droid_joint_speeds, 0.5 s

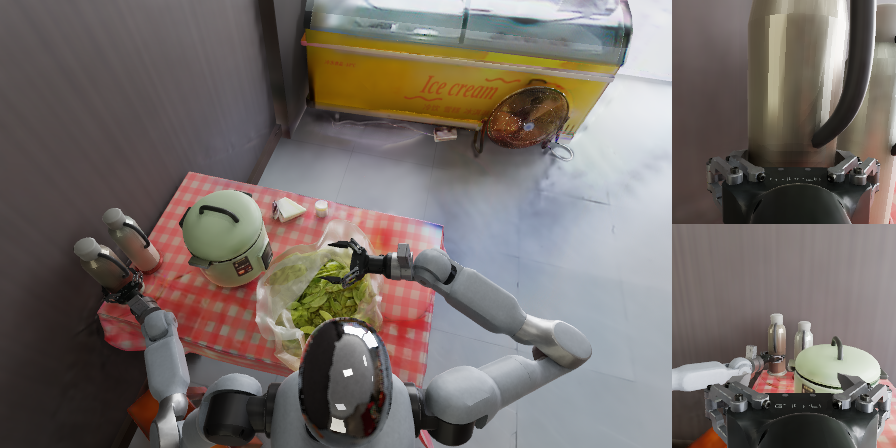R joints -8 29 -31 122 72 -18 -25, 391 45 428, 19 97 -18, 98 -19 0, 101. L joints 77 -55 -54 -75 -39 -2 -23, 488 789 149, 66 74 -10, 75 -66 2, 95. Camera -130 13 1384, 56 0 -83, 0 -100 0

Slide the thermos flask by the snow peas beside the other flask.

[0.00, 0.00, 0.00, 0.00, 0.00, 0.00, 0.00, 0.00, -0.18, -0.01, 0.07, 0.27, 0.08, -0.11, 0.02, 0.47]
